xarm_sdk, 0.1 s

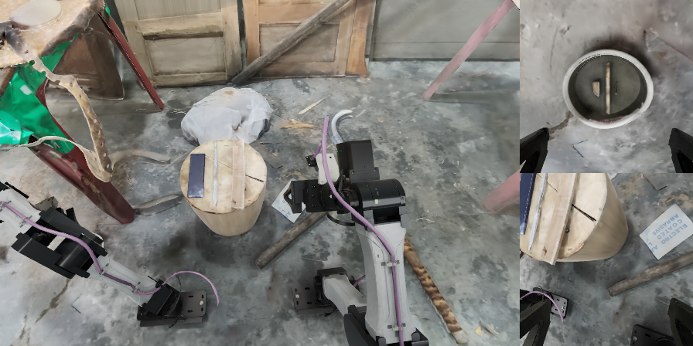R 175 -154 358, 44 42 -79, 19 -91 -38, 89. L 205 552 136, 0 0 -100, 43 -90 0, 89. Camera -127 -43 968, 52 -1 -85, -6 -100 -2
right.set_servo_cartesian([174.9, -154.0, 358.1, -154.3, -28.7, -1.2])
right.set_gripper_position(847)
left.set_servo_cartesian([205.0, 552.4, 135.9, 179.9, 0.2, 25.4])
left.set_gripper_position(846)

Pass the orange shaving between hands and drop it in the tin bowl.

right.set_servo_cartesian([174.9, -153.8, 358.2, -154.2, -28.7, -1.2])
left.set_servo_cartesian([206.9, 553.6, 141.2, 180.1, -0.5, 25.4])
left.set_gripper_position(850)
